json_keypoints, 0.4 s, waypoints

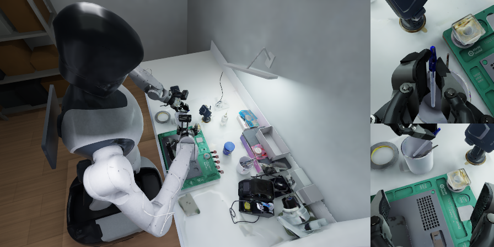R 365 81 183, 27 86 -42, 95 -30 0, 105. L 408 241 121, 71 -40 -58, -49 -87 0, 5. Camera 173 -505 1085, 17 55 -82, 96 -28 1
{"right": {"points": [332.0, -22.2, 234.3, 305.5, 100.3, 183.6, 424.2, 62.4, 183.2]}, "left": {"points": [323.2, 288.7, 190.7, 402.0, 230.2, 120.5, 414.2, 252.0, 120.6]}}

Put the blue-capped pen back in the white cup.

{"right": {"points": [332.1, -22.1, 234.3, 305.1, 100.5, 183.6, 424.5, 62.6, 183.2]}, "left": {"points": [320.7, 290.2, 179.8, 400.7, 233.7, 109.7, 410.5, 251.1, 109.7]}}
